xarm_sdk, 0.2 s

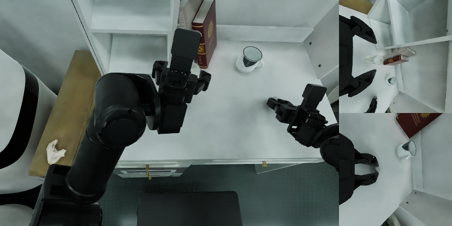R 512 -310 25, 76 -12 -64, -16 -99 0, 25. L 496 104 263, 80 -24 -55, -28 -96 0, 92. Camera 151 186 719, 40 -7 -91, -3 -100 6
right.set_servo_cartesian([511.8, -310.1, 25.5, 179.9, -49.9, -9.0])
right.set_gripper_position(226)
left.set_servo_cartesian([495.9, 103.9, 263.3, 179.7, -56.5, -16.2])
left.set_gripper_position(850)

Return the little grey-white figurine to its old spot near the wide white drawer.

right.set_servo_cartesian([511.8, -310.0, 25.5, 179.9, -50.0, -9.1])
right.set_gripper_position(170)
left.set_servo_cartesian([495.9, 103.9, 263.2, 179.7, -56.5, -16.2])
